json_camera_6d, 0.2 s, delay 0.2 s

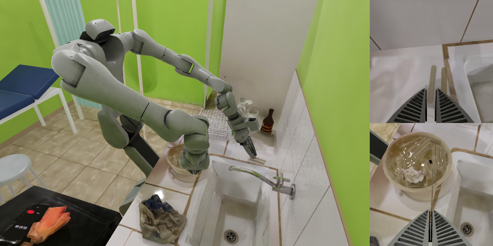R 38 201 862, 2 53 85, 100 3 -4, 2. L 362 168 1092, 49 82 28, -43 51 -75, 15. Camera 777, 0 -83 -56
{"right": {"position": [0.038, 0.201, 0.862], "rotation": [0.049, -0.849, 0.526, 0.999, 0.034, -0.039], "gripper": 0.002}, "left": {"position": [0.362, 0.168, 1.092], "rotation": [0.756, -0.247, -0.606, -0.431, 0.509, -0.745], "gripper": 0.015}}

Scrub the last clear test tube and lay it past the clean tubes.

{"right": {"position": [0.038, 0.201, 0.861], "rotation": [0.049, -0.849, 0.527, 0.999, 0.034, -0.039], "gripper": 0.000}, "left": {"position": [0.360, 0.147, 1.076], "rotation": [0.755, -0.246, -0.608, -0.435, 0.506, -0.745], "gripper": 0.014}}
